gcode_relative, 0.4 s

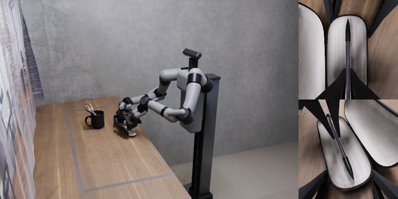R 480 -134 18, 11 89 -45, 99 -12 2, 60. L 464 -59 35, 24 -43 -87, -96 -23 -15, 6. Base. Camera 968 1519 845, -36 -87 -34, -92 38 0

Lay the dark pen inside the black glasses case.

T1 G91 G1 X0.0 Y0.0 Z0.0 A0.0 B0.0 C0.0 S20.3
T2 G91 G1 X0.5 Y-2.8 Z-4.4 A0.0 B0.1 C0.0 S0.0
